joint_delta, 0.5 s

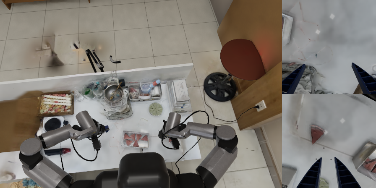R joints -67 -65 82 -115 111 -66 -45, 308 -199 94, 0 0 -100, -43 90 0, 27. L joints -72 74 -83 -114 -100 -66 15, 326 240 137, 0 0 -100, -28 96 0, 102. Camera 77 -20 1347, 39 -2 -92, -5 -100 0

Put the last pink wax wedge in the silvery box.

R580478496569532562643504 L500500500500500500500501
